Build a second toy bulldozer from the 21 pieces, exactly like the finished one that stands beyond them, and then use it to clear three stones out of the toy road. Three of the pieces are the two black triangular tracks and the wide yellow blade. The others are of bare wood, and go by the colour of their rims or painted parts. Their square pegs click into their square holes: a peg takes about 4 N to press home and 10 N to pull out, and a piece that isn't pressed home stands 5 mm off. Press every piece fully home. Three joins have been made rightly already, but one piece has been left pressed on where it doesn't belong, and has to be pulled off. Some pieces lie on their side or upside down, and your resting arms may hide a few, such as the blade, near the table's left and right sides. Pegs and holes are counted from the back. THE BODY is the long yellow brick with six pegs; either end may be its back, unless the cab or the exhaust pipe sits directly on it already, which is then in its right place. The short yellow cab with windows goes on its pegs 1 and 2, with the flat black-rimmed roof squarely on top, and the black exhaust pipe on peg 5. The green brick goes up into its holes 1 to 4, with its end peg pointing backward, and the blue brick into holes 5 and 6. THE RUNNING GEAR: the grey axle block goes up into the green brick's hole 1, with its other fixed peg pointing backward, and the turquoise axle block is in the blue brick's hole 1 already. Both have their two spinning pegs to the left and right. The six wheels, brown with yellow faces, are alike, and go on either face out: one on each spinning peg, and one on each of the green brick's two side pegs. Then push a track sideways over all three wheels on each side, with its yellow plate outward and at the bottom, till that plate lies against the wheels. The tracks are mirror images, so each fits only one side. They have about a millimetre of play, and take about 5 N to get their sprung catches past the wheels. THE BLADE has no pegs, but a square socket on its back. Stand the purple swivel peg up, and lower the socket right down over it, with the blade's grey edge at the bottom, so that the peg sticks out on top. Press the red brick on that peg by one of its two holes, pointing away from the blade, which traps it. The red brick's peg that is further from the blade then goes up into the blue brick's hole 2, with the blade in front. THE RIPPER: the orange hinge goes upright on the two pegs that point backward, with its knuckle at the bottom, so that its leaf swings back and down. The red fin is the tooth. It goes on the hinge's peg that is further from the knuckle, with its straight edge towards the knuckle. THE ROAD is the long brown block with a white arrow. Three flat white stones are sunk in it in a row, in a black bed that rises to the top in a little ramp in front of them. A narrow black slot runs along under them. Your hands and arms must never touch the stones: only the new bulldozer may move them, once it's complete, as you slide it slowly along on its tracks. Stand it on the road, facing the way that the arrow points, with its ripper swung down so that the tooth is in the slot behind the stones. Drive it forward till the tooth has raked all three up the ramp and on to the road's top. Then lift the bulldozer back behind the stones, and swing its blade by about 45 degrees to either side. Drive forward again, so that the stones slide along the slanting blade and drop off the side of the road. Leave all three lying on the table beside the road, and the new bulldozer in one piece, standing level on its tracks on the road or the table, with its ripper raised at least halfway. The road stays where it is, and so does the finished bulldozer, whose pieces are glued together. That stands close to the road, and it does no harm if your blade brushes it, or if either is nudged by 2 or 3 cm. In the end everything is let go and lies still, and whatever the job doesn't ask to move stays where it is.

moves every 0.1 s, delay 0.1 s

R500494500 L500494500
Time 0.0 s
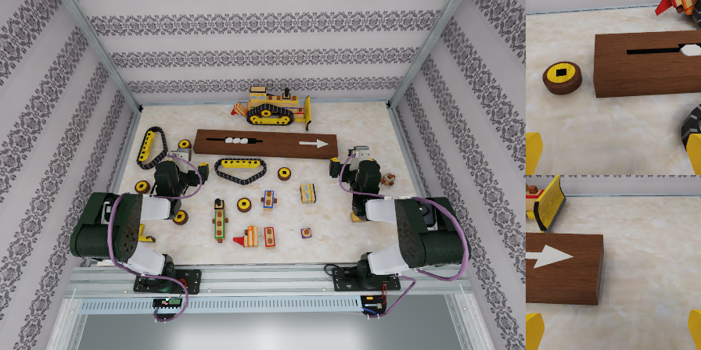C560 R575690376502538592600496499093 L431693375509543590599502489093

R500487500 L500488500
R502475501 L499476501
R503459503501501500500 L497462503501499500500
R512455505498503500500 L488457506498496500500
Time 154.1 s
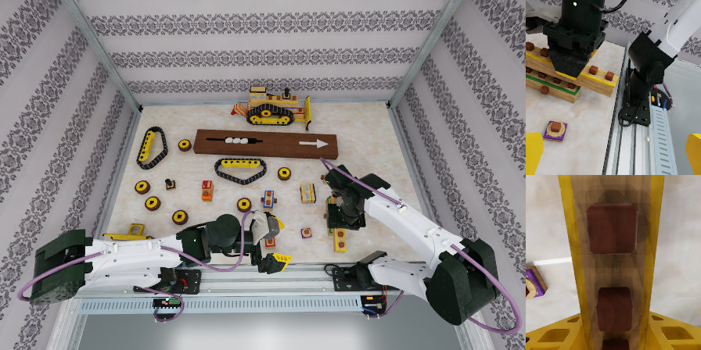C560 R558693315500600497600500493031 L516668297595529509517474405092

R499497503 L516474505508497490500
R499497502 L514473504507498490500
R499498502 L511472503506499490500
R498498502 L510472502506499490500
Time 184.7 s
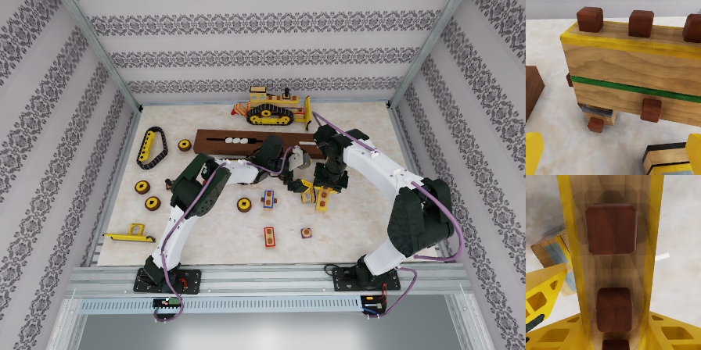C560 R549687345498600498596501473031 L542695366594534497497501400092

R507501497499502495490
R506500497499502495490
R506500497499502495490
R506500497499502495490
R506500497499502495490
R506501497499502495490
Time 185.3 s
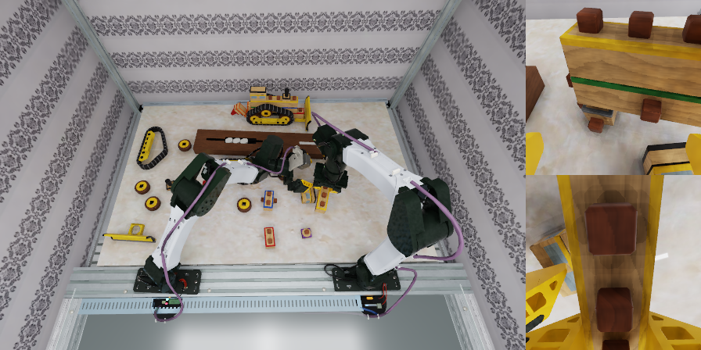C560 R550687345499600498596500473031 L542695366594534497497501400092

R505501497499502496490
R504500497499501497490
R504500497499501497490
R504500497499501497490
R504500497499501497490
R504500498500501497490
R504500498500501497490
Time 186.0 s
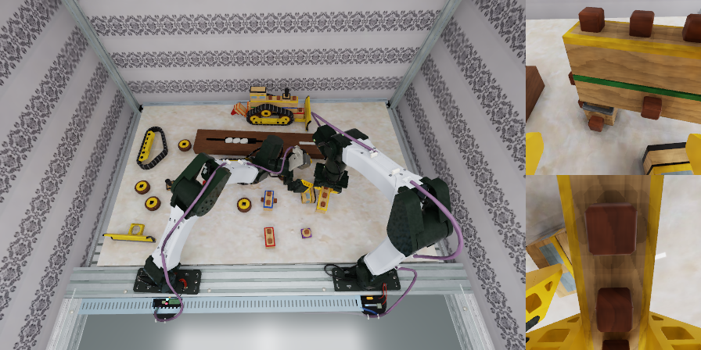C560 R550687345501600497596499473031 L542695366594534497497501400092

R503500498500501497490
R502500498
R502500498
R502500498
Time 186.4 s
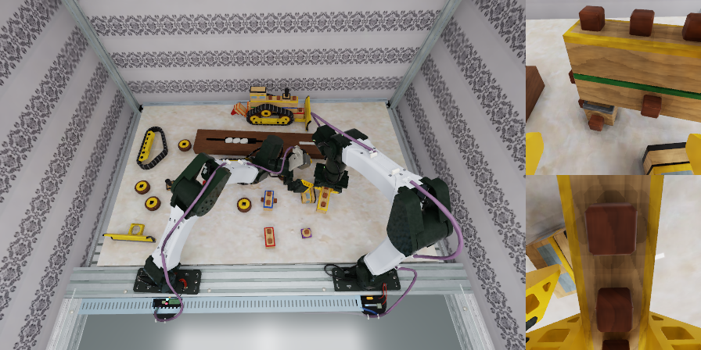C560 R550687345501600498596498473031 L542695366594534497497501400092

R503500498
R502500498
R502500498
hold
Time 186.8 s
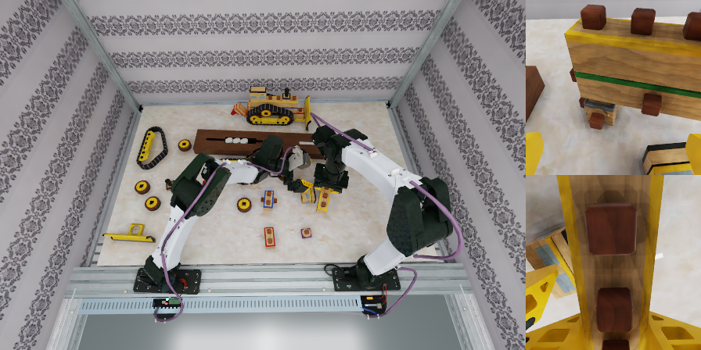C560 R550687344503600498596497473031 L542695366594534497497501400092

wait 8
R501501499
R502501499
R502501499
R502501499
R502501499
R502501499
R502501499
R502501499
R502501499
hold
hold
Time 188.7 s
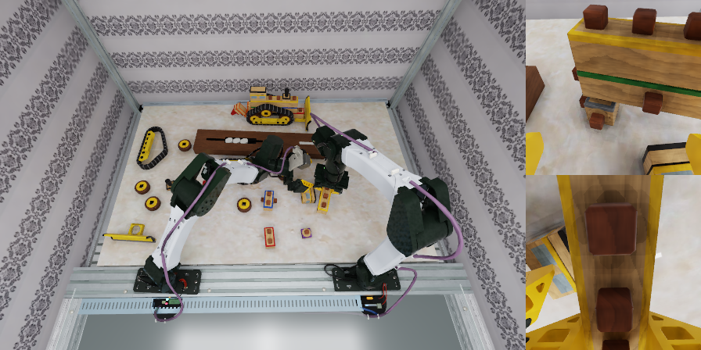C560 R551687344504600497596496472031 L542695366594534497497501400092

hold
R499498501
R499498501
R499498501
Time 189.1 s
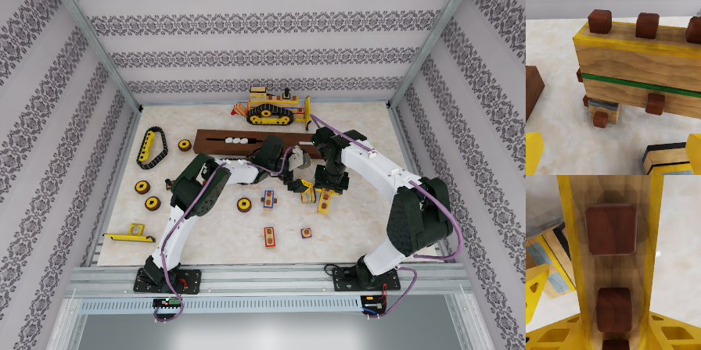C560 R551688343504600496596495472031 L542695366594534497497501400092

R499498502
R499498503
R499493503
R499489503
R499485503
R498482503
R498479503
R498479503
R498482502
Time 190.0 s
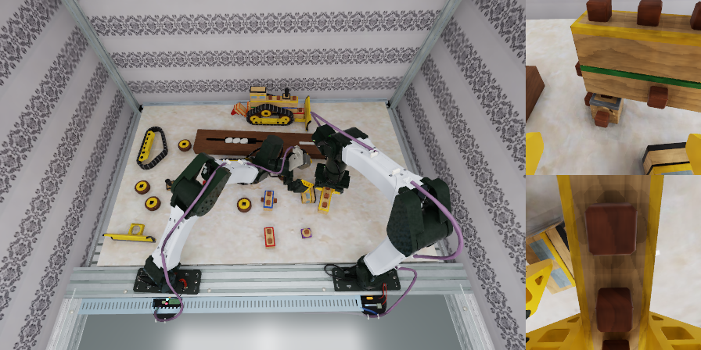C560 R551685343504600496596495472031 L542695366594534497497501400092

R498486502
R498489502
R498489503
R498489504
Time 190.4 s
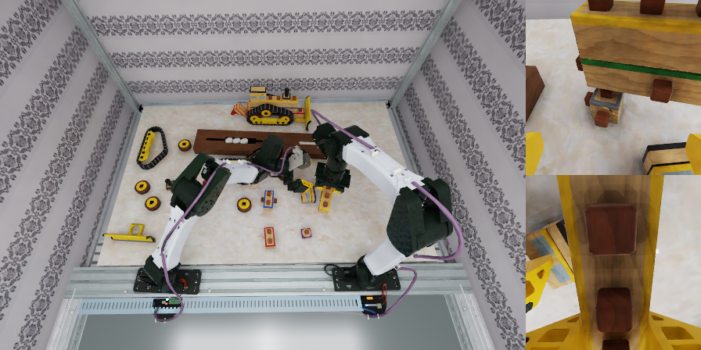C560 R551684343504600495596494472031 L542695366594534497497501400092

R498489504
R498489504
R497489504
R497489504
R498491504
R498493503
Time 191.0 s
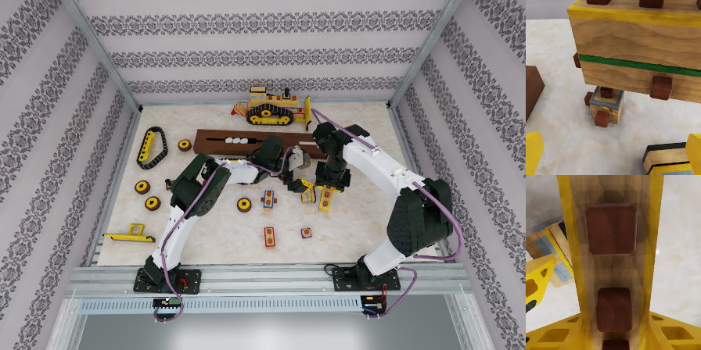C560 R551683343504600496596495472031 L542695366594534497497501400092

R498493503
R498493503
R498493503
R498493503
R498493503
R499494503
R499496501
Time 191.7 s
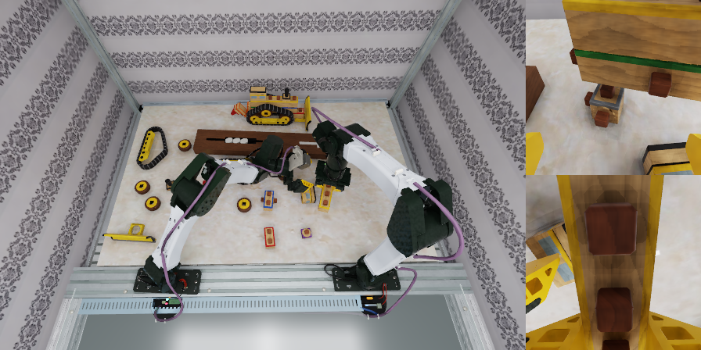C560 R551682344504600497596496472031 L542695366594534497497501400092

hold
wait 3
R501496499501501500490
R503492498502501499490
R504488496503501499490
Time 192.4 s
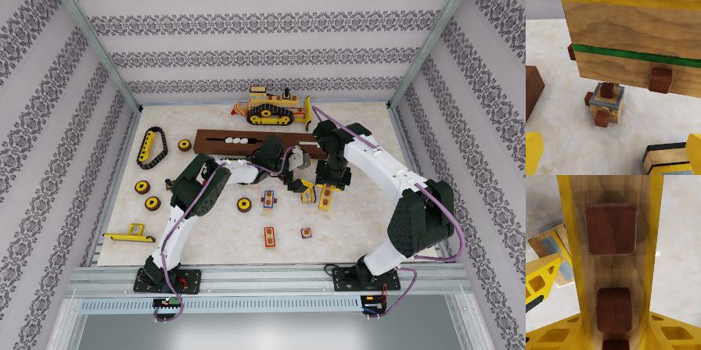C560 R551681344503600498596496472031 L542695366594534497497501400092

R505488496503501498490
R506488496503501498490
R506490497503502498490
R504500498501501499490
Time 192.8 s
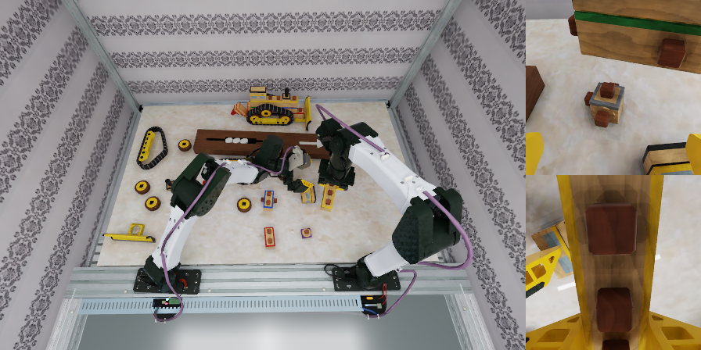C560 R552676342504600501596497472031 L542695366594534497497501400092

R501509500
R500513501
R500517501499501500490
R499519502499501501490
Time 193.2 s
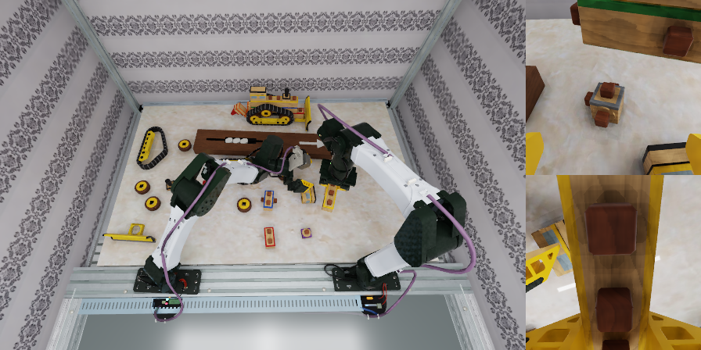C560 R553676342504600501596497472031 L542695366594534497497501400092

R498520503
R497520504499501502490
R496520504
R496521504499501503490
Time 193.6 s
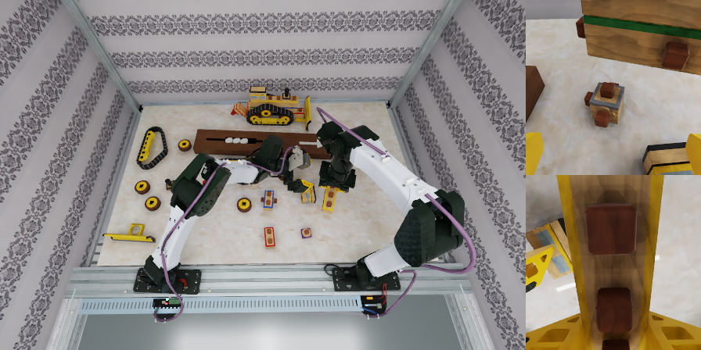C560 R553679342504600501596496472031 L542695366594534497497501400092

R496520504498501503490
R496517503498500503490
R496515503498500502490
R496515502498500502490
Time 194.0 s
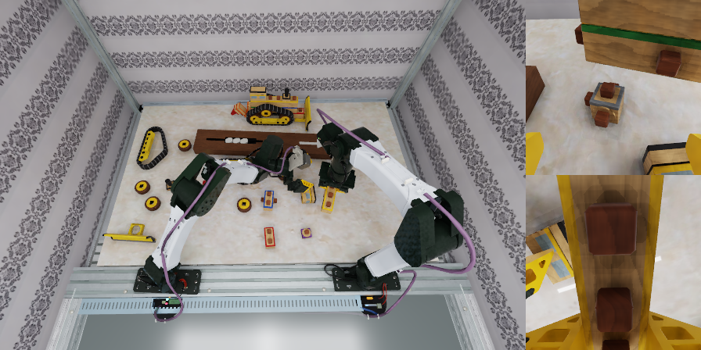C560 R553680342503600502596497472031 L542695366594534497497501400092

R496515501498500502490
R496515501498500502490
R496515501497500502490
R496514501497500502490
R496514501498500502490
R496514501498500502490
R496514501497500502490
R496514501497500502490
R496514501497500502490
R496514501497500502490
R496514501497500502490
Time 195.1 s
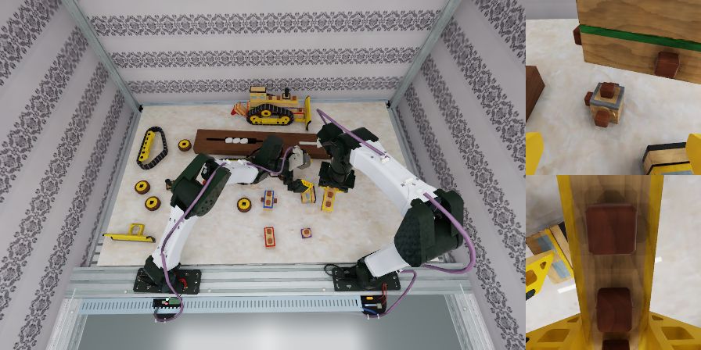C560 R553680342503600502596498472031 L542695366594534497497501400092

R497513501
R498511500
R499506500
R499503500
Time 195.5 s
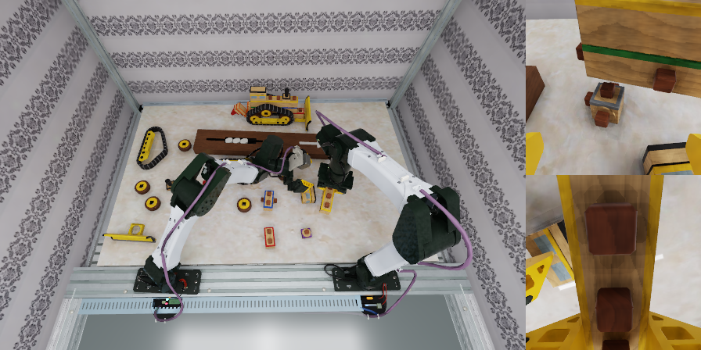C560 R552683342502600500596498472031 L542695366594534497497501400092

R499503500
R500503500
R500503500
R500503500
R500503499
R500503499
R500503499
R500502500
R500502500
R500503500
R500504500
R500506499
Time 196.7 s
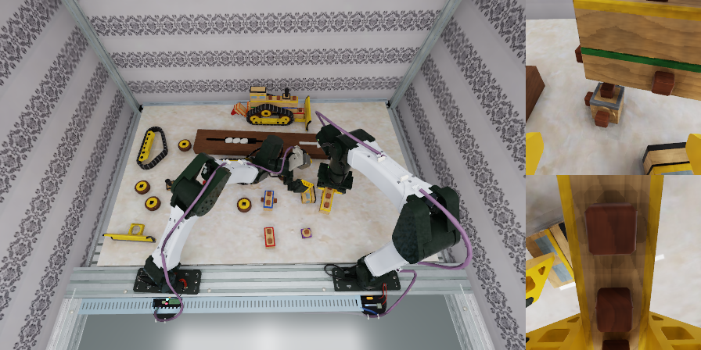C560 R552683343502600500596499472031 L542695366594534497497501400092

R500507499499499501490
R500508500
R499507501
R499505501
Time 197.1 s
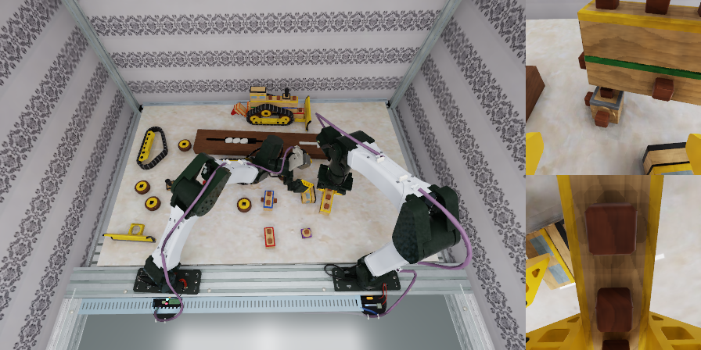C560 R552685342501600499596499472031 L542695366594534497497501400092

R499503501
R499502500
R499502500
hold
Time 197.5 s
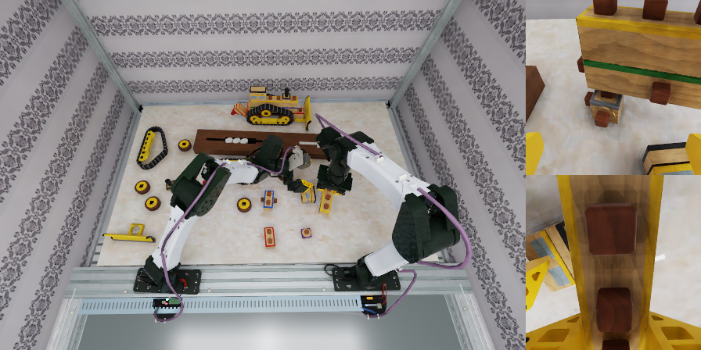C560 R552686343501600500596499473031 L542695366594534497497501400092

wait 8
R500501500
R500502500
R500503500499500501490
R500503500
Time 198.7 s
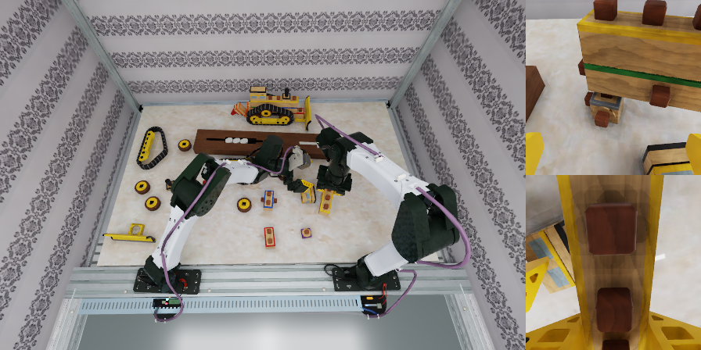C560 R552687343501600499596499473031 L542695366594534497497501400092

R500503500
R500503500
R501504500
R501504500
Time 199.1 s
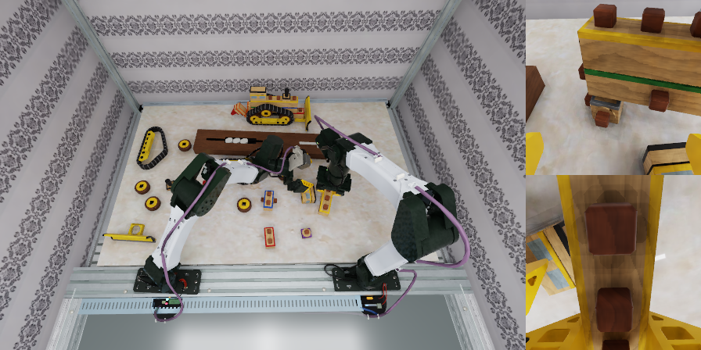C560 R552688343500600499596499473031 L542695366594534497497501400092

R501502501
hold
hold
hold
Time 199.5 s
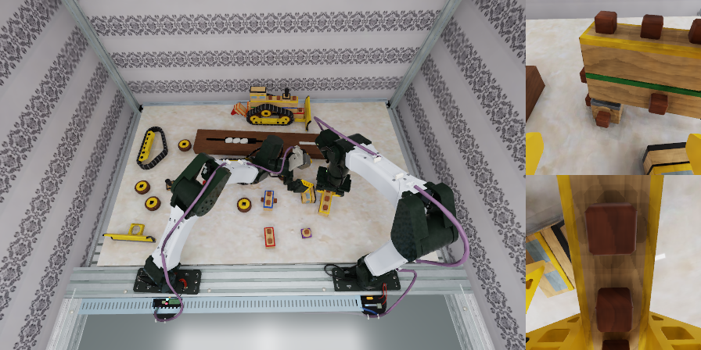C560 R552688343500600498596499473031 L542695366594534497497501400092

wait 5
R500505496498501500490
R501509493496500500490
R501511492496500500490
R501512489494500499490
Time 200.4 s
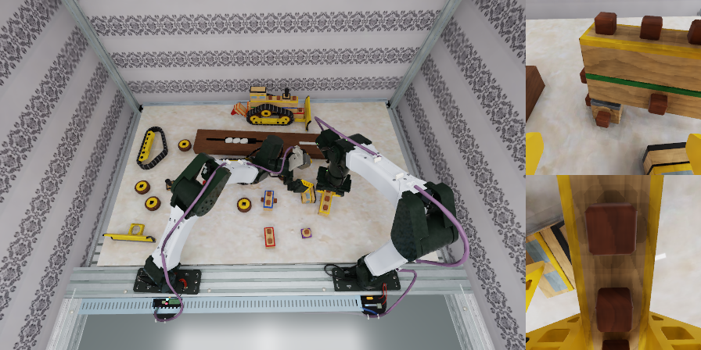C560 R552689343500600498596500473031 L542695366594534497497501400092

R501512486492500499490
R502512485491500499490
R502512482490500499490
R502513480489500499490
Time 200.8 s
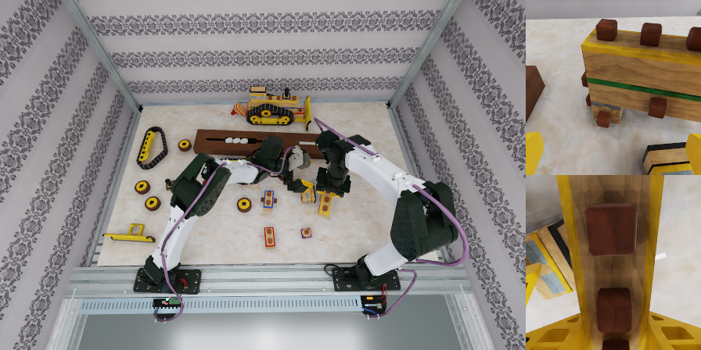C560 R552690342500600498596500473031 L542695366594534497497501400092

R502515477487500499490
R502515477487500499490
R502514477487500499490
R502514478488500499490
R502514478488500499490
R502514478488500499490
R502514477488500499490
R502514478488500499490
R502514478488500499490
R502514478488500499490
R502514478488500499490
R502514477488500499490
R502514478488500499490
R502510484491500499490
R501506490495500500490
R501503495497500500490
R500500499500500500490
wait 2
R500494499
R500488499
R501476500
R502464501501501500490
R510459509506505502490
R518462513510508503490
R526464514513511503490 L501498501497498502473
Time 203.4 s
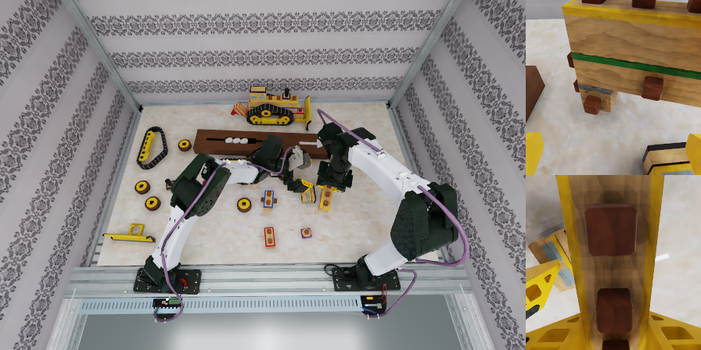C560 R554683346498600501595502469031 L542695366594534497497501400092

R526462516516511503490 L502496501493496504473
R523461517518510503490 L502492501488493507486
R521463518518509503490 L503488501484490510500
R517466518518508502490 L502483499481488512500
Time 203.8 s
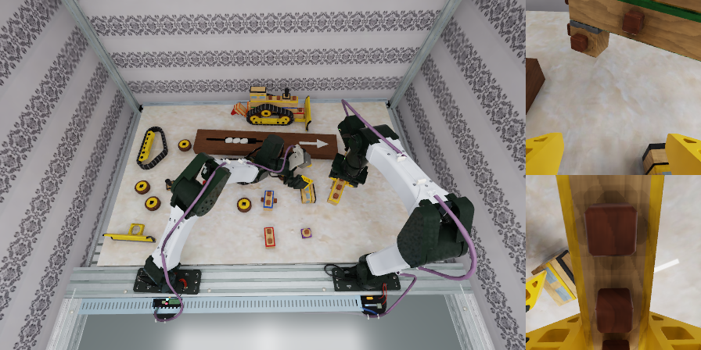C560 R563677348496599510590508457031 L541697367593538499502492400066

R514468518517506502490 L500477498481487513500
R507472516515503501490 L499473493481487513500
R503476514513502501490 L500469490481486513500
R500478513512500500490 L498472488482486514500
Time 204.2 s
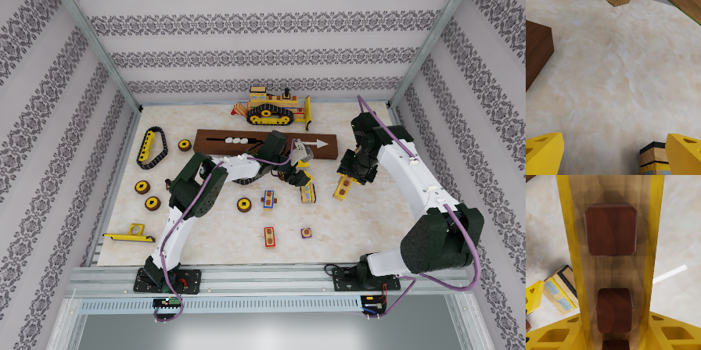C560 R566674350496599515588511453031 L540696368587550502516474405066

R499478512511500500490 L496478488482485514500
R499478512511500500490 L493482486482485515500
R499478511511500500490 L491484486482484516500
R499478511511500500490 L489482484483484516500
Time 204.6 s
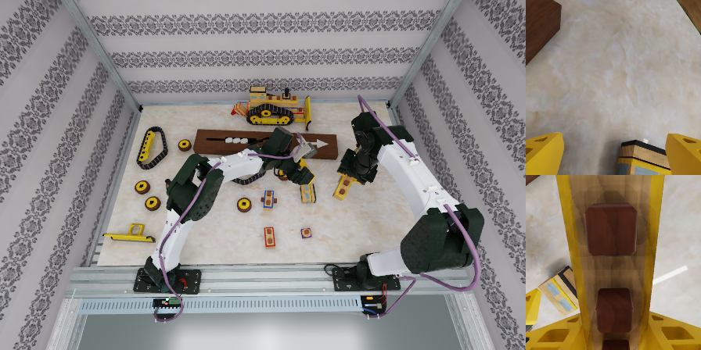C560 R566674350496599515587511453031 L539695366578562503533461414066

R499478511511500500490 L488479483484484515500
R499478512511500500490 L485477482485484516500
R499478511511500500490 L484476481486483516500
R500480511510500500490 L482476480487483516500
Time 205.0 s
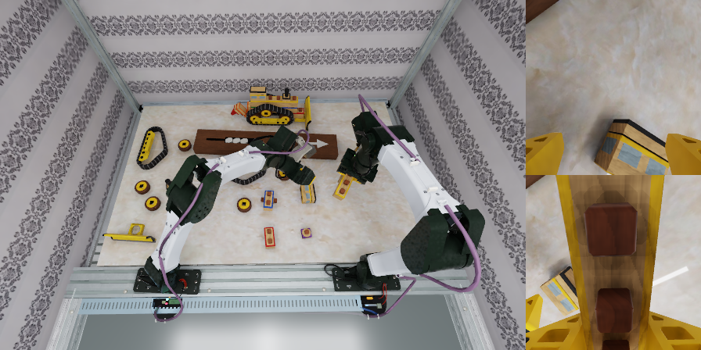C560 R566673351496598518587512453031 L536695363568574503552455427066

R500485509508500500490 L479476478487483517500
R500486508507500500490 L476474477488483518500
R500487508507500500490 L474473476489482518500
R500487508507500500490 L471472474489482519500
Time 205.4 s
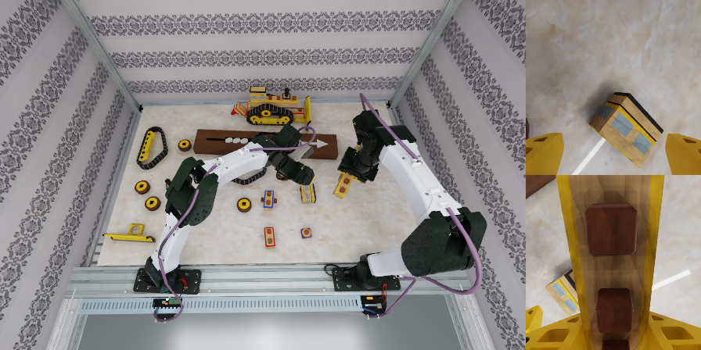C560 R566672351495598518587513453031 L531693359554584502569456443066

R500487508507500500490 L469472473490482519500
R500486508507500500490 L466471473491482520500
R500487508507500500490 L462471471492482521500
R500488507507500500490 L459472470493481522500
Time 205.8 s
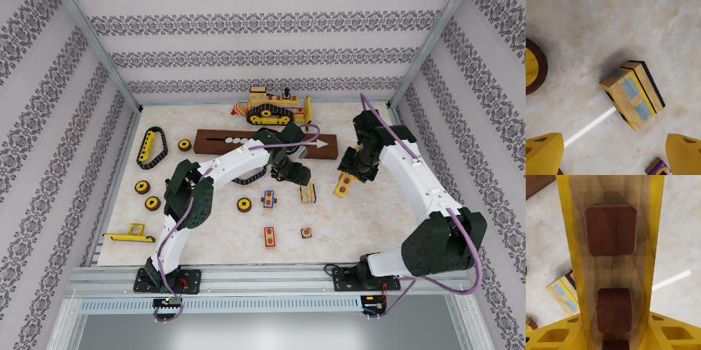C560 R566672351495598520587514453031 L523689354539592501584465460066

R500489506506500500490 L457473469494481522500
R500490506505500500490 L455476468495482523500
R500491506505500499490 L452478468496482523500
R500491506505500499490 L453481470498483523500
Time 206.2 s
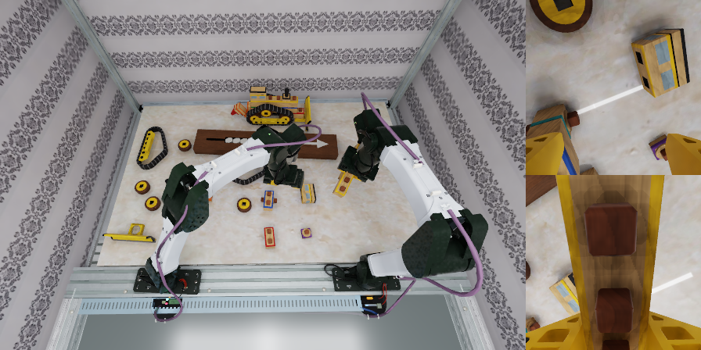C560 R566671351495598521587514454031 L516686348524597499594477475066

R500491506505500500490 L455483473499485521500
R501491506505500500490 L460486476499487518500
R501491506505500500490 L467494480499491514500
R500491505505500499490 L474500483499495511500
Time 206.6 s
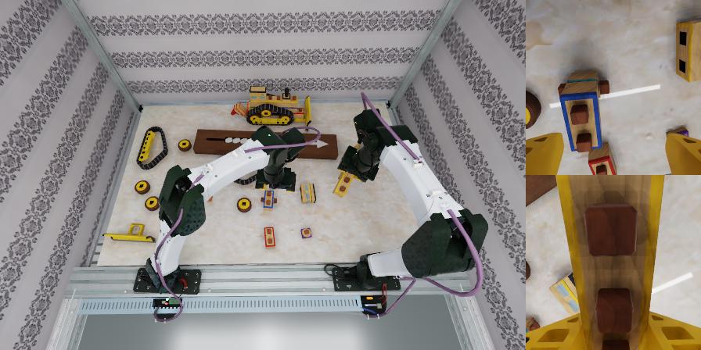C560 R566671352495598521587514454031 L507684343509600500599491490066

R500491505505500499490 L480502485500498509500
R500491506505500500490 L484501487501499507500
R501491506505500500490 L488499490501500505500
R501491505505500500490 L490498492502500503500
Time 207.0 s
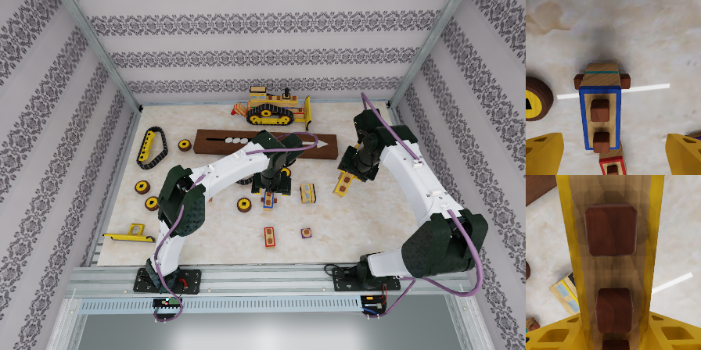C560 R566671352495598521587514454031 L504689341503600497600497492066

R500491505505500499490 L492497493503500502500
R500491505505500500490 L492498493503500502500
R500491505504500500490 L493494494503500502500
R500491506505500499490 L494490495503500502500
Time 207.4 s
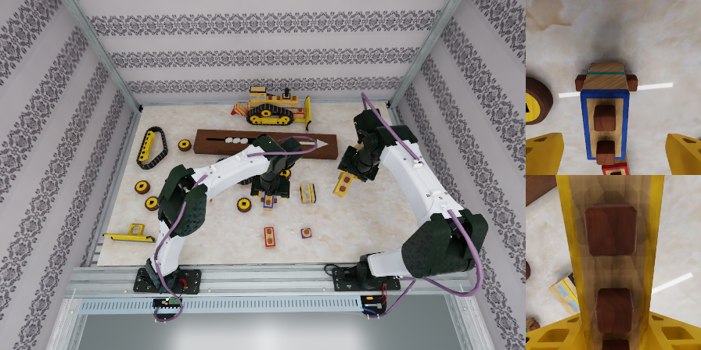C560 R566671352495598521587514454031 L504692341502600497600497492066

R500491505505500499490 L494488495503500502500
R500492505504500500490 L493488494503500502500
R501492505504501500490 L493488494503500502500
R501492505504500499490 L493488494503500502500
R500492505504500499490 L493488494503500502500
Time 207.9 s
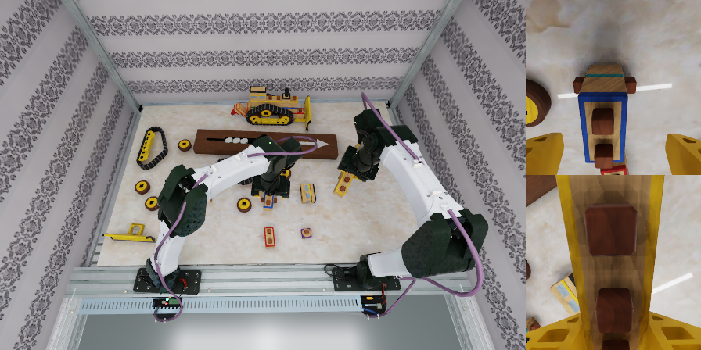C560 R566671352495598521587514454031 L504692341503600497600497492066

R500492505504500500490 L493488494503500502500
R500491505504500500490 L493489494502500502500
R500492505504500499490 L493492494
R500492505504500499490 L494494494
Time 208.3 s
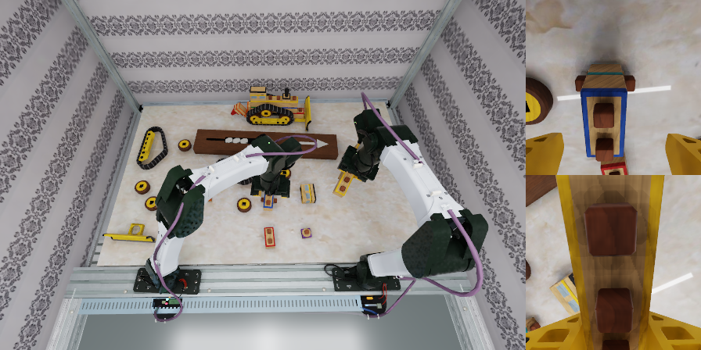C560 R566671352495598521587514454031 L504690341503600499600496493066

R500492505504500499490 L493494494
R501492505504500499490 L493494494
R501492505504501500490 L493494494
R501492505504501500490 L493494494
R500492505504500499490 L493494494501501503500
R500492505504500499490 L494494494
R500492505504500500490 L495496495
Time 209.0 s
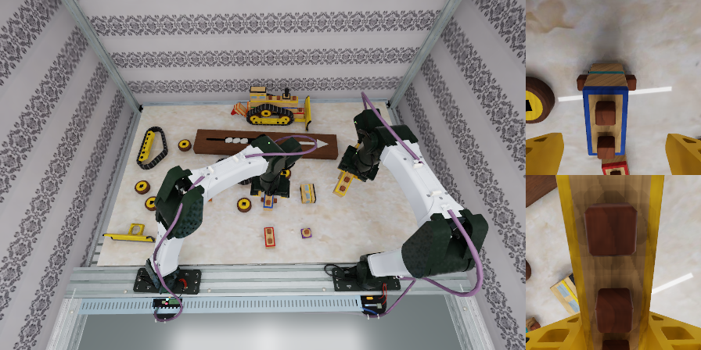C560 R566671352495598521587514454031 L504689341503600500600497492066

R501492505504501499490 L494498495
R501492505504500499490 L494499495
R500492505504500500490 L494499495
R501492505504500500490 L494498495
R500492505504500499490 L495498495
R500492505504500499490 L495498496
R500492505504500499490 L495498496
R501492505504500499490 L496509498
R501492505504500499490 L497518500500500503500
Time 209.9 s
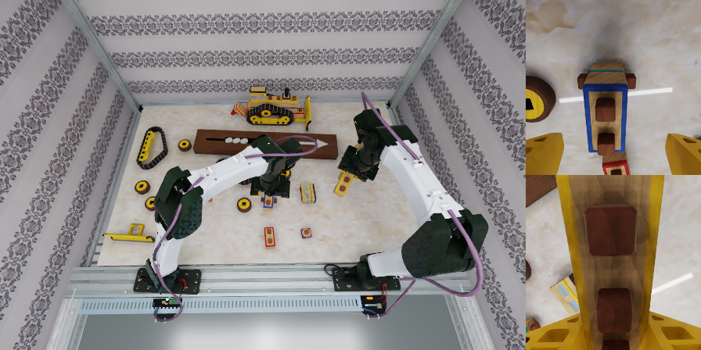C560 R566671352495598521587515454031 L503689340502600500600498492066

R501493504504501499490 L498518501
R501494504504501499490 L502520503
R501494504503501499490 L504522504
R502494504503501499490 L503523503
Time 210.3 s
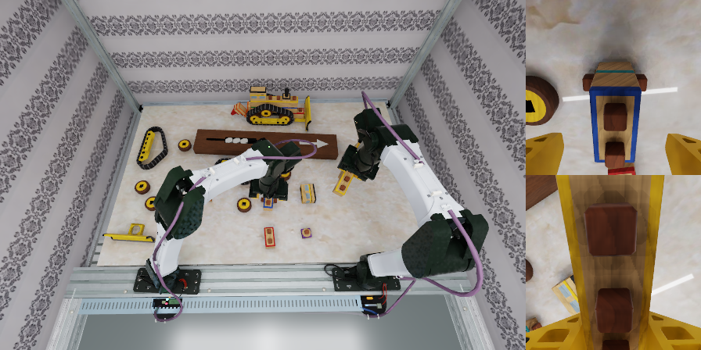C560 R566671352495598522587515454031 L502694340500600500600500492066

R502494504503501499490 L504522503
R502495503503501499490 L505519504
R501495503503501499490 L504519504
R501495503503501499490 L503520503
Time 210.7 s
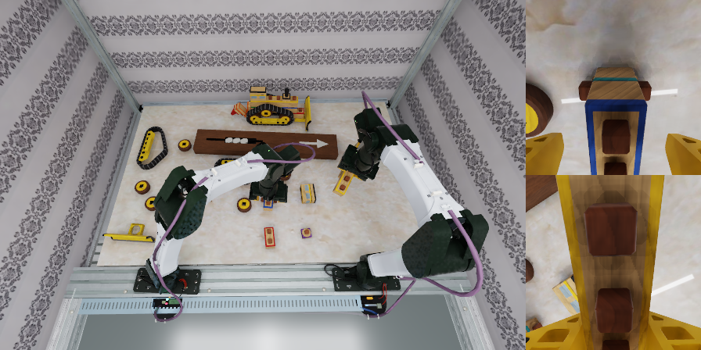C560 R566670352495597522587515454031 L502697340501600501600499492066

R502495503503501499490 L502520502
R502495503503501499490 L502518502
R502495503503501499490 L502515502
R501495503503500499490 L501511501
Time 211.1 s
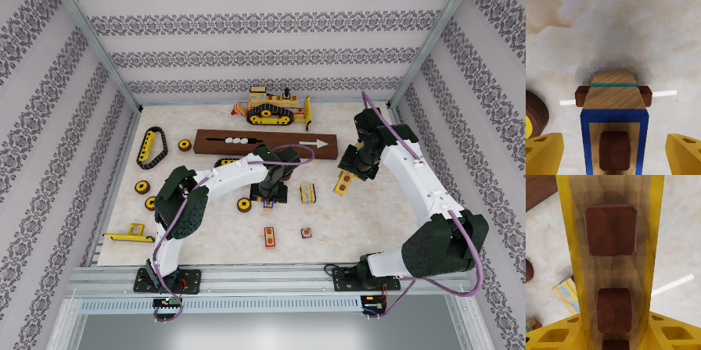C560 R566670352495597522587515454031 L502698340502600501600498492066

R501495503503501499490 L498509499498500502500
R501495503503501499490 L498509499498500502500
R502495503503501499490 L498510499498500502500
R502495503503501499490 L498510499498500502500
R502495503503501499490 L498510499498500502500
R501495503503501499490 L499509499
R501495503503501499490 L499509499
R501495503503501499490 L499509499
R502495503503501499490 L499509499
R502495503503501499490 L499509499
R501496503 L499509499
R501497503 L499508499
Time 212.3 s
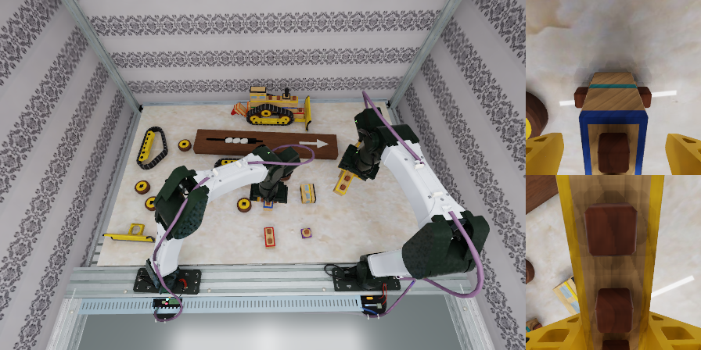C560 R566670352495597523587515454031 L502699340502600501600499492066

R501497503 L499507499
R501497502 L499503500
R501497502
R501497502
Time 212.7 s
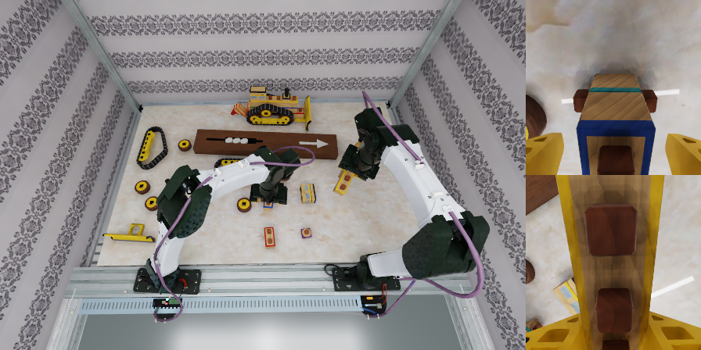C560 R566670352495597523587515454031 L502701340500600500600500492066

R501497502
R501497502
R501498502
R500498502
R500499502
hold
